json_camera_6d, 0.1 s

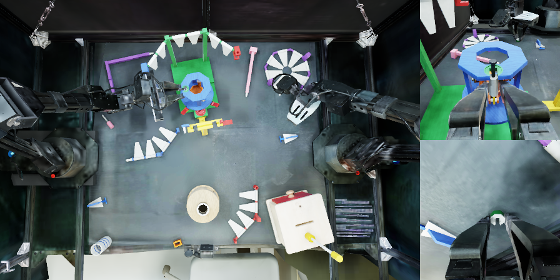R 319 -93 862, 8 17 98, 67 -74 8, 17. L -80 -152 757, 97 -19 17, 21 97 -8, 11. Camera 857, 2 -9 -100
{"right": {"position": [0.319, -0.093, 0.862], "rotation": [-0.742, -0.647, 0.175, 0.665, -0.743, 0.078], "gripper": 0.017}, "left": {"position": [-0.080, -0.152, 0.757], "rotation": [0.154, -0.113, -0.982, 0.209, 0.975, -0.080], "gripper": 0.011}}

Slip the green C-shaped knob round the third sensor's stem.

{"right": {"position": [0.319, -0.095, 0.849], "rotation": [-0.743, -0.646, 0.173, 0.665, -0.743, 0.079], "gripper": 0.000}, "left": {"position": [-0.080, -0.152, 0.757], "rotation": [0.153, -0.114, -0.982, 0.209, 0.975, -0.081], "gripper": 0.000}}
